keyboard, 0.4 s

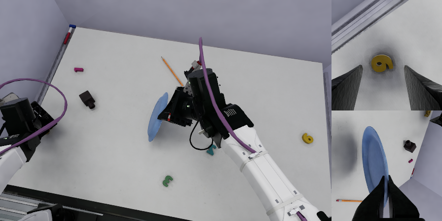R -8 601 218, -61 69 40, -73 -68 5, 5. L -444 725 223, -49 71 51, 72 0 69, 61. Camera 779, 0 93 36, 100 0 0

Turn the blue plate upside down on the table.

R> a46 f23 s5 k6 q6 j11 x5 L> x1
